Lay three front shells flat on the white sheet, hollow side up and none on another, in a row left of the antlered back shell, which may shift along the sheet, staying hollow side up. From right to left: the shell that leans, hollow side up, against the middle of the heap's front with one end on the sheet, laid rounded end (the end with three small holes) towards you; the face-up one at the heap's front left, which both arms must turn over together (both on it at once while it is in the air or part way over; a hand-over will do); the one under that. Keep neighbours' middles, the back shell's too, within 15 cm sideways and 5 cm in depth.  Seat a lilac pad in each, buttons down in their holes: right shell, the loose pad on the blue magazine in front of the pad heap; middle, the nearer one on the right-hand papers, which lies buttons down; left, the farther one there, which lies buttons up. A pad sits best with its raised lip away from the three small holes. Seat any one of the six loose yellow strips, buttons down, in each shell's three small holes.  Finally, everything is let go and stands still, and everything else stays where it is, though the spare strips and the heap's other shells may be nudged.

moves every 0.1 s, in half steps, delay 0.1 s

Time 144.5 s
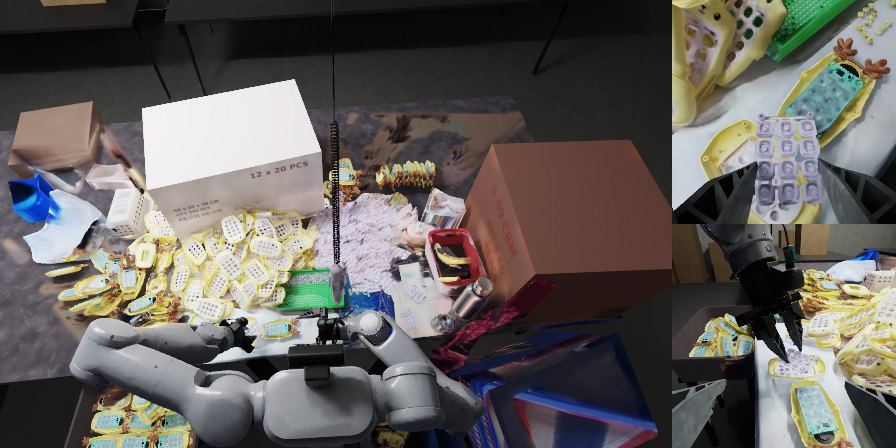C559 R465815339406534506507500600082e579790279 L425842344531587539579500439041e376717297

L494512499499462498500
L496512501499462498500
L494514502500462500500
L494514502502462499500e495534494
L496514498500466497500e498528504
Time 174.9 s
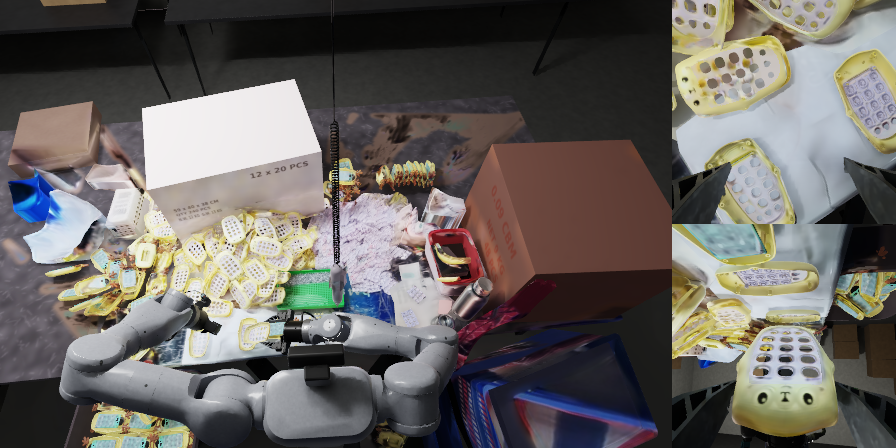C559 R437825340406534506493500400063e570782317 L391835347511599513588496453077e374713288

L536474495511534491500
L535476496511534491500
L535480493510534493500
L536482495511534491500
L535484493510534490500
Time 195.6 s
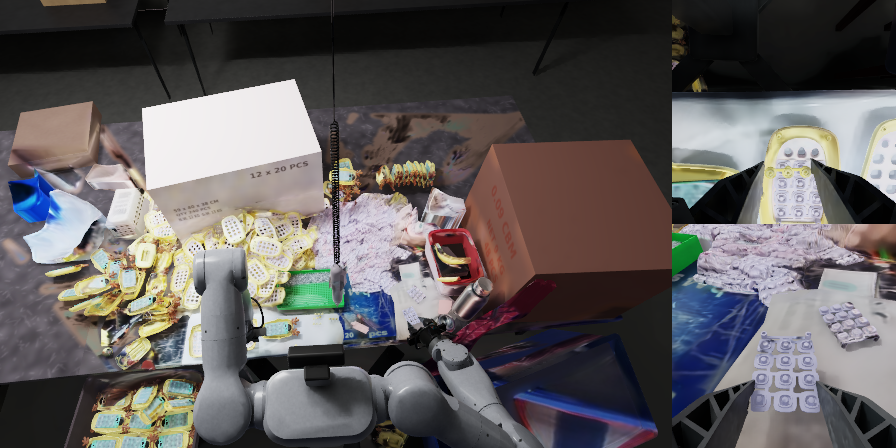C559 R566847360468560573592502538041e599760252 L423847339500600500401500489031e434704338

L489508496500506500500
L488508494500506500500
L486506495
L492504496
hold
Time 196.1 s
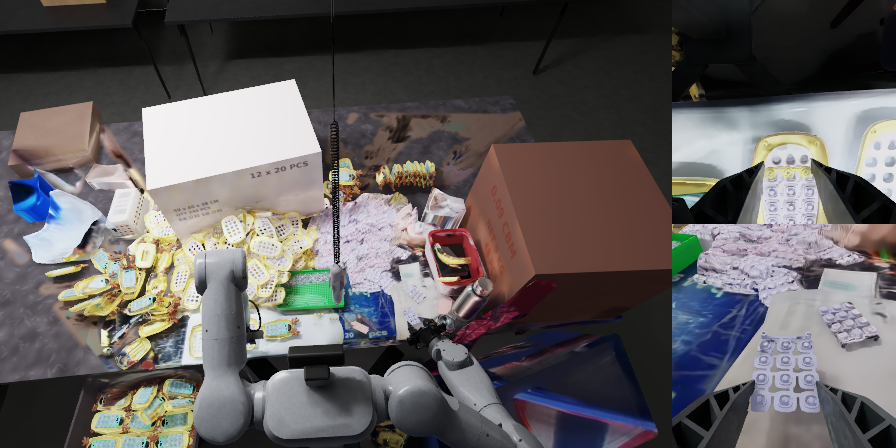C559 R566847360468560573592502538041e599760252 L421848338500600500400500494031e434706339

hold
hold
L498508501
L498514504
L498516501
L498514501
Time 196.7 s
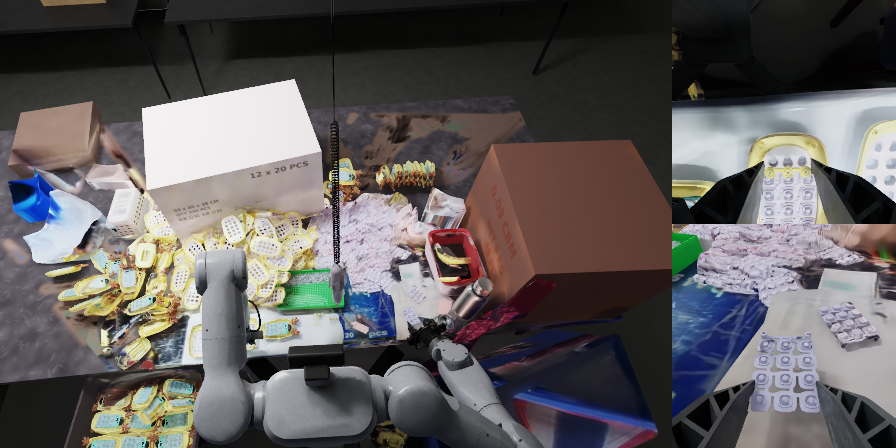C559 R566847360468560573592502538041e599760252 L420850338500600500400500494031e433708339

L500512500
L501512502
L502514499
L502508499
hold
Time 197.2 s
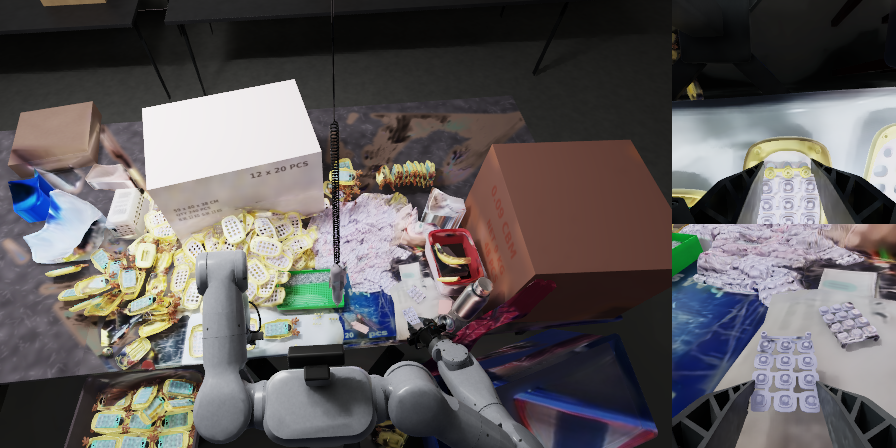C559 R566847360468560573592502538041e599760252 L420853338500600500400500494031e433711340

hold
hold
hold
L500500500500500500514
hold
hold
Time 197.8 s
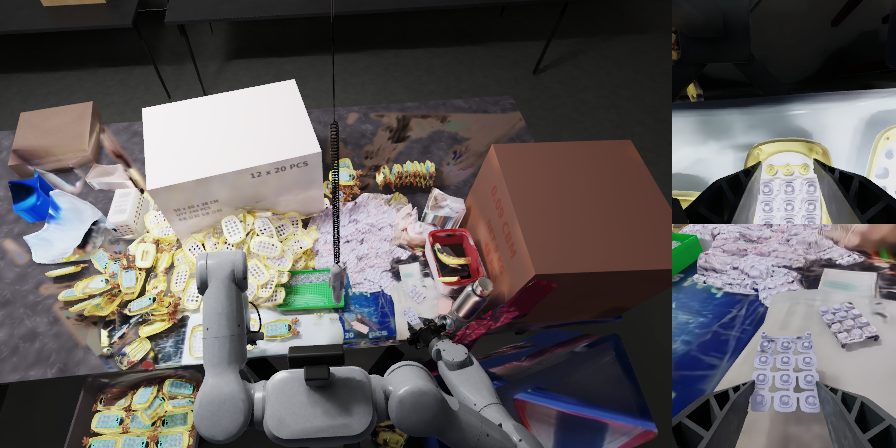C559 R566847360468560573592502538041e599760252 L420853338500600500400500494036e433711340

L500502500498500501496
hold
hold
hold
hold
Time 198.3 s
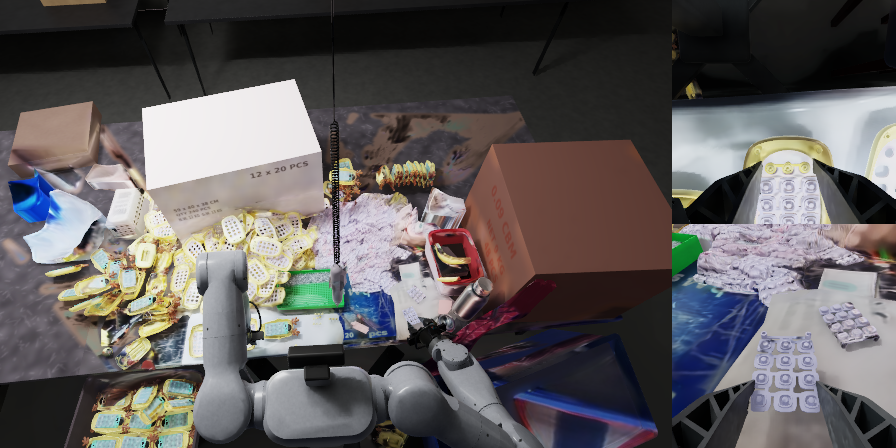C559 R566847360468560573592502538041e599760252 L420853338500600500400500494034e433711340

hold
L500492500
L500484500
L500488503502500499494
L498494501500500500494
L498498501500500500488
L498498501500500500489
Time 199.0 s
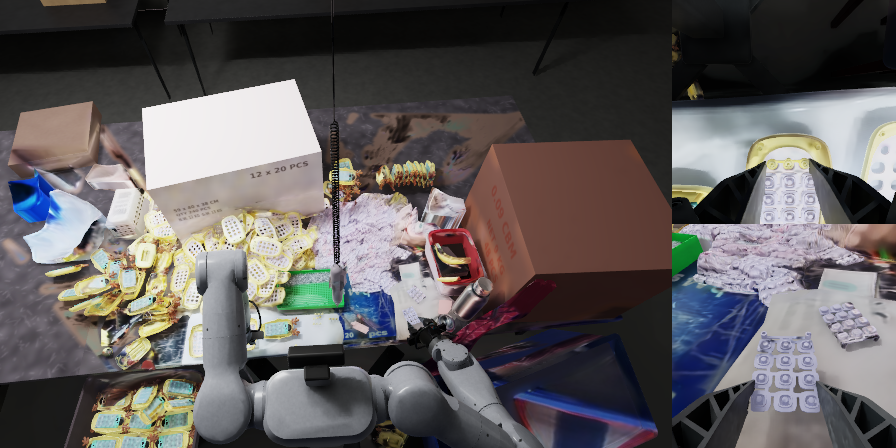C559 R566847360468560573592502538041e599760252 L420852338500600499400500494026e433709340

L498498501500500500493
hold
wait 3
L500504500
L500508500
L500510500
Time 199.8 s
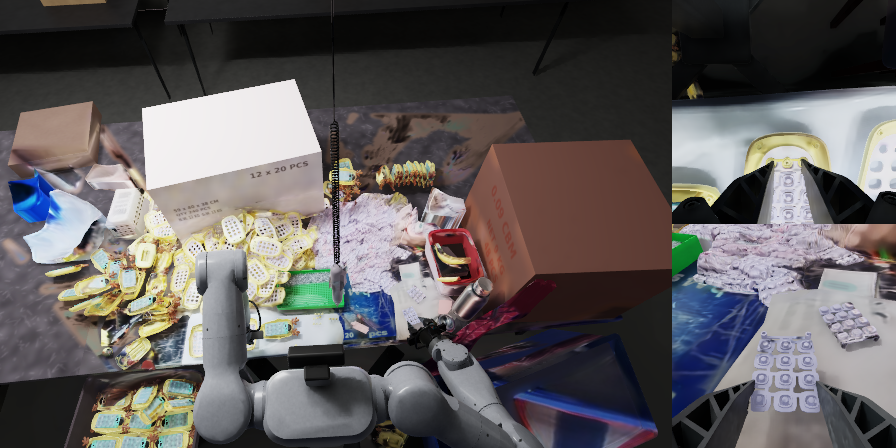C559 R566847360468560573592502538041e599760252 L420852338500600499400500494018e433709340

L500512500
L500508500
hold
hold
hold
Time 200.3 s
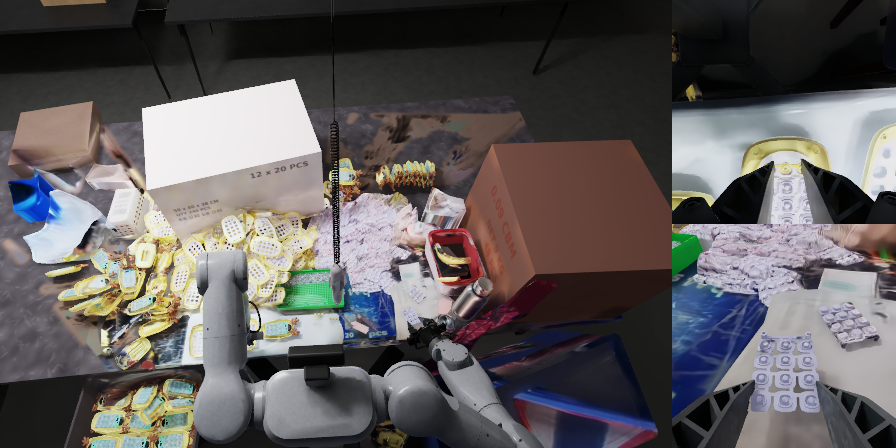C559 R566847360468560573592502538041e599760252 L420853338500600499400500494018e433710340

L501478502
L501452502
L500462503
L500486503
hold
hold
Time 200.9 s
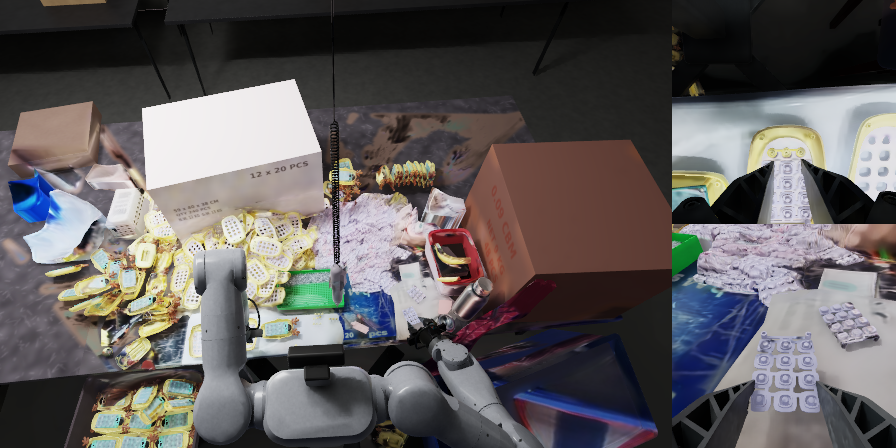C559 R566847360468560573592502538041e599760252 L420847339500600500400500494018e433705338

hold
R472494493500492500500 L502494499497490500538
R442490487500484500500 L504488499496480498538
R425488482500480500500 L505486504498476497525
R452494486499488498500 L504492505499484498506
R453494488499488498500 L505492504497484500500
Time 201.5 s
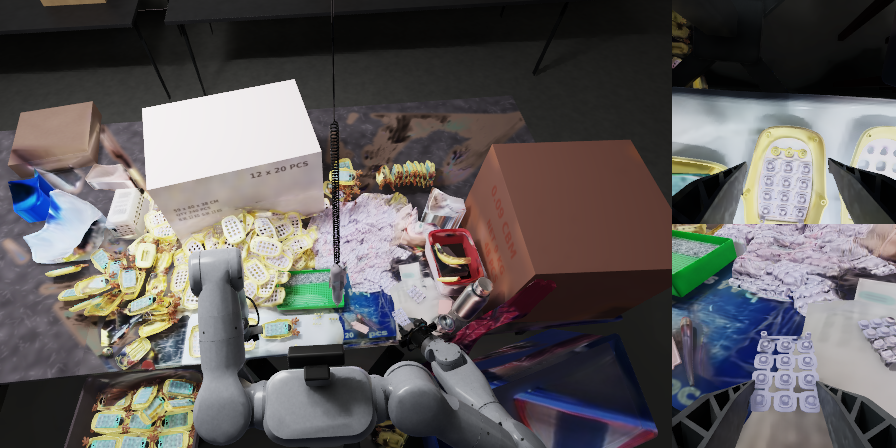C559 R556845358461560570588502547041e599760253 L421845338501600497402501481055e432703337

R438492485499484498500 L507488502496480498500
R425486484500480500500 L505486506496478498500
R451490492500486500500 L502490506499484498500
R453490491500486500500 L505490506499484498500e481490492
R437488487500482497500 L505490504496478498500
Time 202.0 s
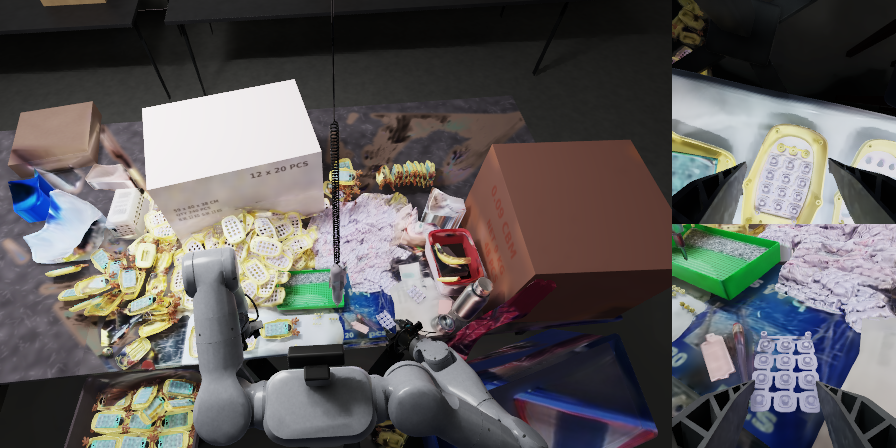C559 R543843355454561564582501558041e600760255 L422843338503600494406501465055e430700336

R425486484502480499500 L508488504496476495500
R451488492501488502500 L505492506498486497500
R452490494500488500500 L504490505498484497500
R437492490499482498500 L504488505496478498500
R424486490500480500500 L504488505496476498500
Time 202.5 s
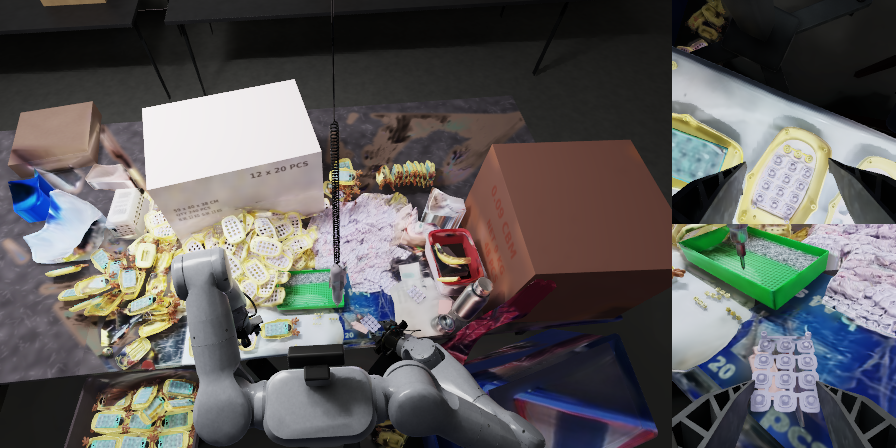C559 R528841351446562557573501569041e600762258 L423840338507599491414502449055e426698334

R450488498503488500500 L505492506499486498500
R449490496503488500500 L504492505499486498500
R436494491500482500500 L505490504498478497500
R421488492500480500500 L506490505496476495500e474494489
R450488500501488502500 L504492505498484497500
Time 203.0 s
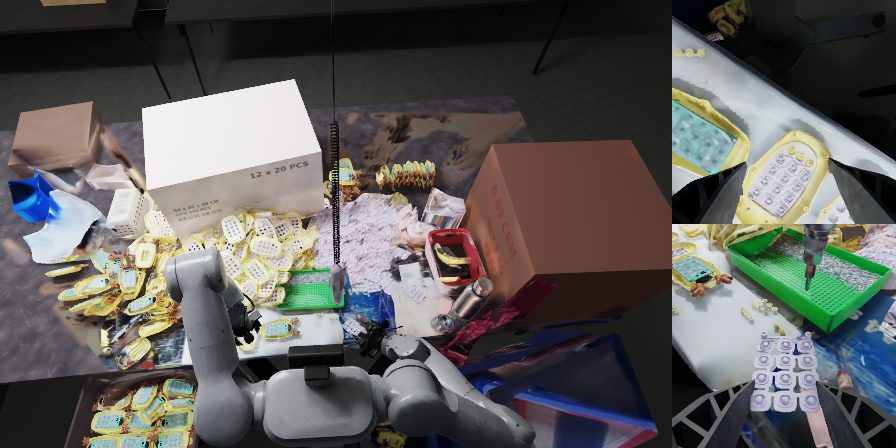C559 R513840348439563548562500579041e598768262 L425838339511599490425502434055e423696332

R446490501501488502500 L505492506498484497500
R435496497502482499500 L505490504498480497500
R422492497501480502500 L506490505498476497500
R450494503501488502500 L504494502498484497500
R448496502500488500500 L504494502498486497500
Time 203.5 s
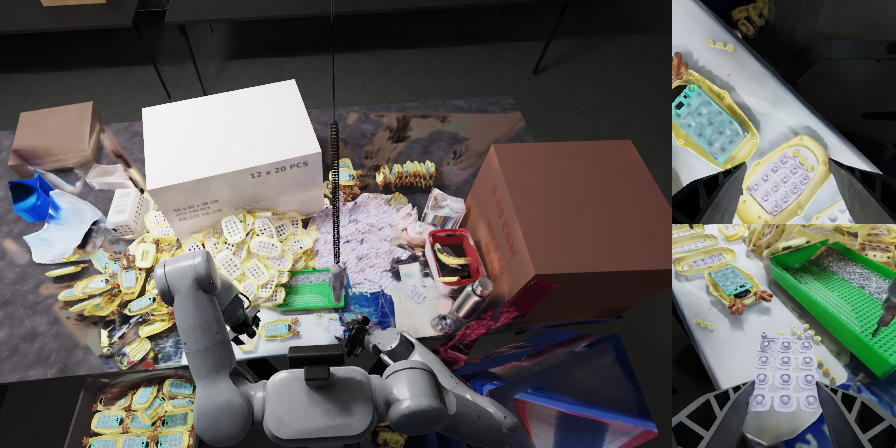C559 R498838347433563539550499587041e593776268 L426836340516598490438502422055e420695330

R438500497499484498500 L502492503498478497500
R422494500500480500500 L504490505498476497500
R448496505501488502500 L501494502499484498500
R448494505501488502500 L503496500499484496500e477498490
R436500496500484497500 L503494500498478494500e472500486
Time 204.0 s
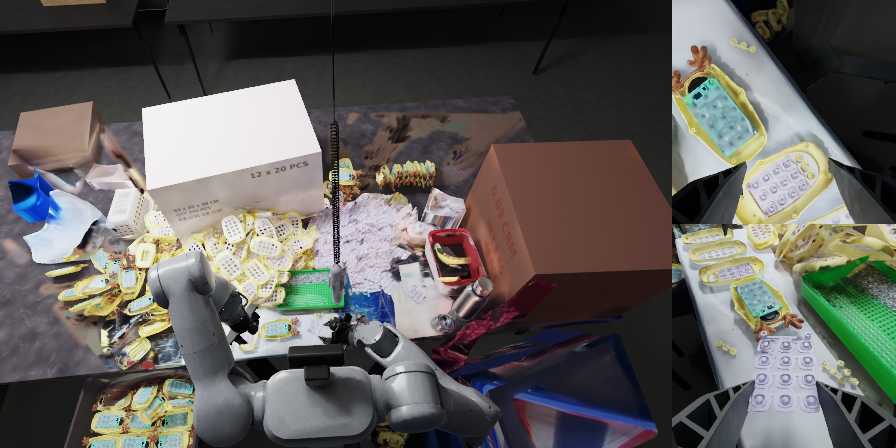C559 R484838346430565530538499592041e586784275 L427834340520597491452502413055e417694329

R420494498500480500500 L505492504498476494500
R446494501501486502500 L504494502499484498500
R448494505501488502500 L503496500499484498500
R436496496499484498500 L503496500498480497500
R424492496500480500500 L503496500498476494500
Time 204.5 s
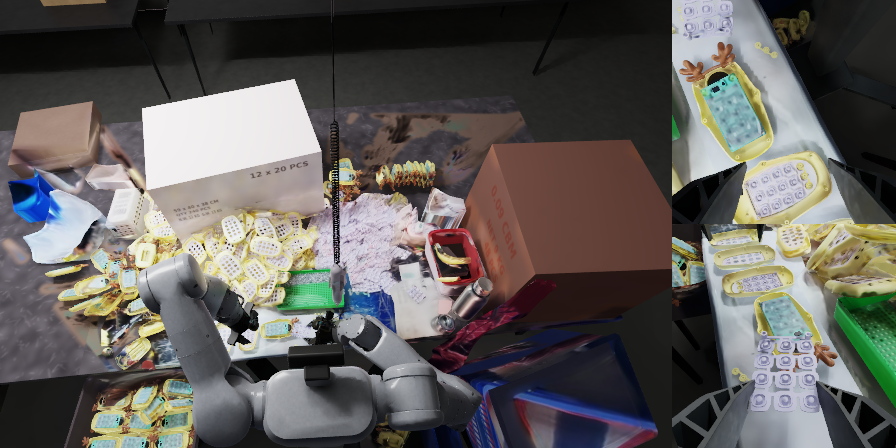C559 R469838345427566519525499597041e578790284 L429833341525596493468502405055e413694327

R446492501501486502500 L503496500499484496500
R447494500500488500500 L502496499498484497500
R436496496500484497500 L503496500498478497500
R425490494500480500500 L503496500498478497500e472500483
R446490499500486500500 L503496500498484497500e476500485
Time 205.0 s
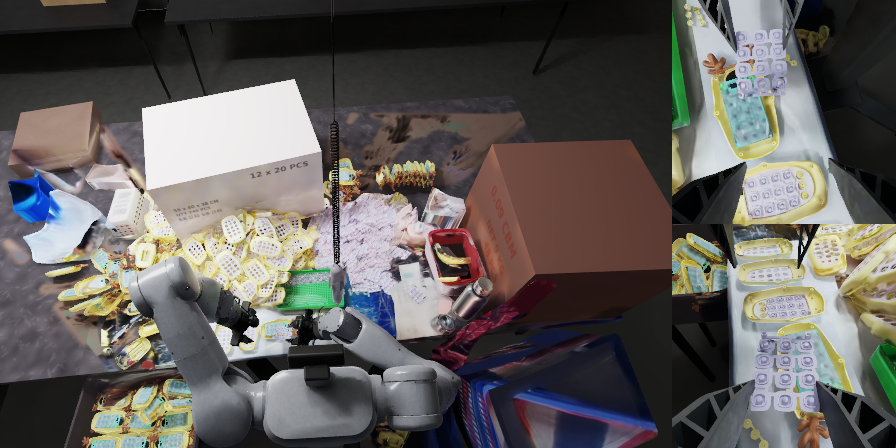C559 R454837343426566508510499599041e567794295 L429832341530595497486501401055e409694324

R457494500500490500500 L505496504499486496500
R460496498500490500500 L504496502500488497500
R462496496500490500500 L502496499500488497500
R469496499502492499500 L500498500499490498500
R474496499502494499500 L500500500499492498500
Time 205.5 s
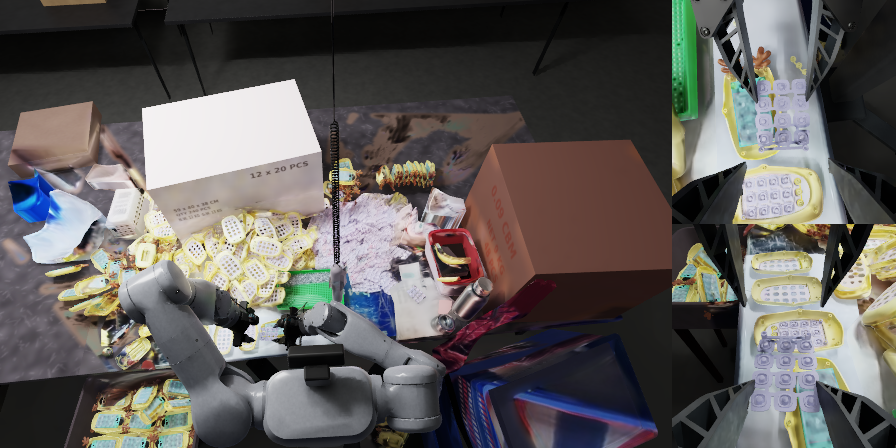C559 R443836342426567501501499600041e559795302 L430831341533594500498501400055e406694322

R479498499500494500500 L500500500499494498500
R483500498 L500498500500494500500
R486500498
R488498497500496500500 L500500500500496500500
R489500499
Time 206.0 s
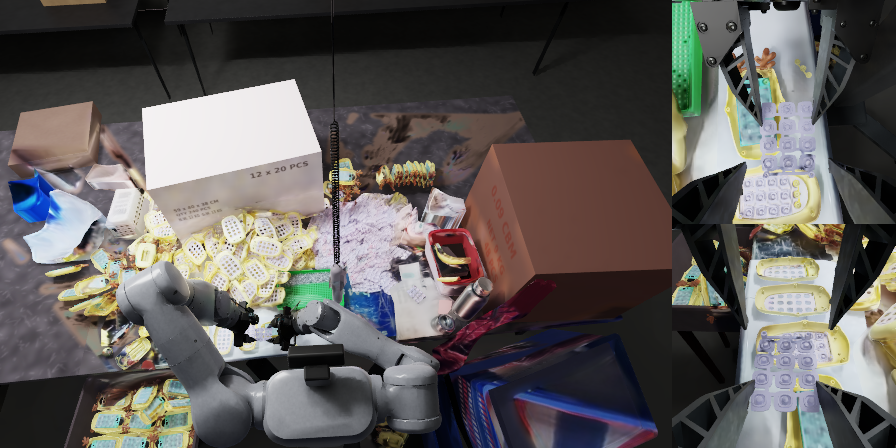C559 R439835342426567499498499600041e555795304 L431830341534594501502500400055e405694321

R488500501500496500500 L500500500499496498500
R489500499
R493500500
hold
hold
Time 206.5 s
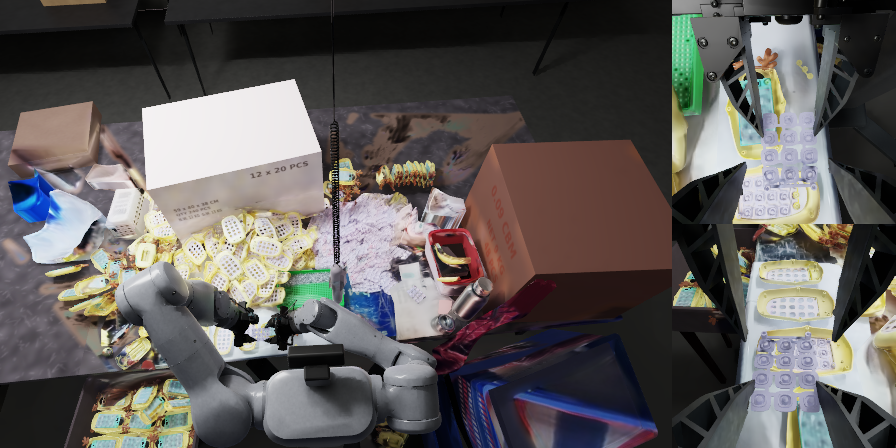C559 R437835342426567497496499600041e553795306 L431830341534594501504500400055e404694321

hold
L503508498
L506516498
L506518498
L506514498500500497500
L504508499
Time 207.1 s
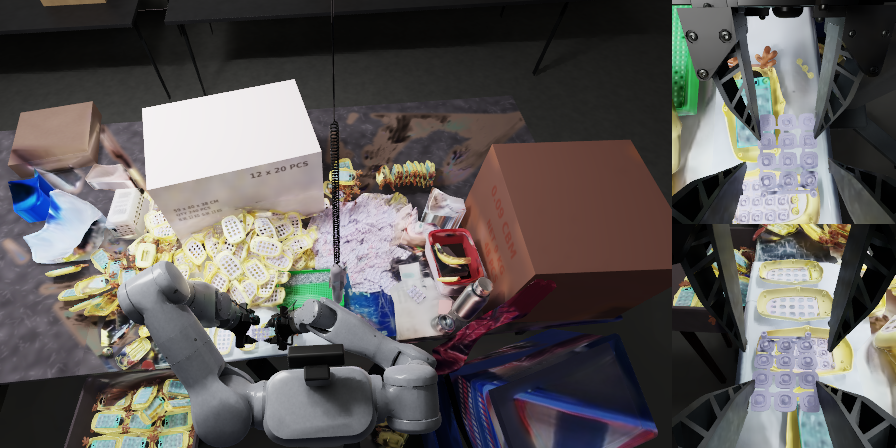C559 R437835342426567497495499600041e553795306 L431833341534594501505500400055e404696322

L506508501
L507510502
L506512501
L506510501
L503506500500500500494
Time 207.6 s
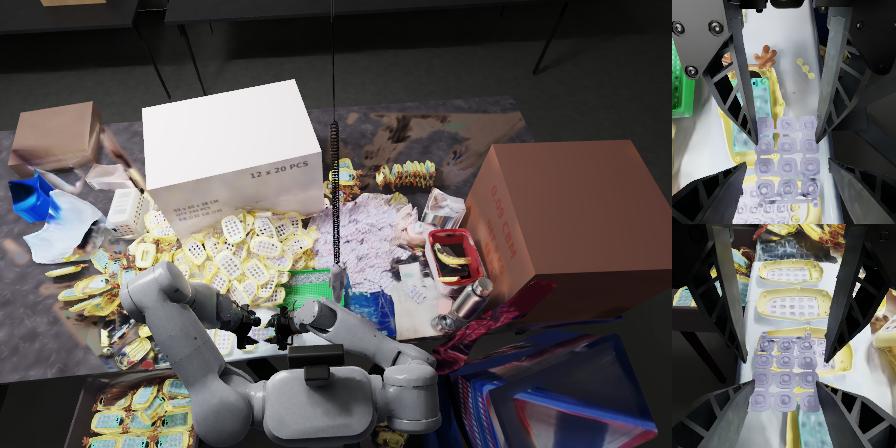C559 R437835342426567497495499600041e553795306 L432835341535594501505500400055e404698324

L503502500500500500494
L501500502500500500488
L501500502500500500488
L501500502500500500488
L503500500500500500490
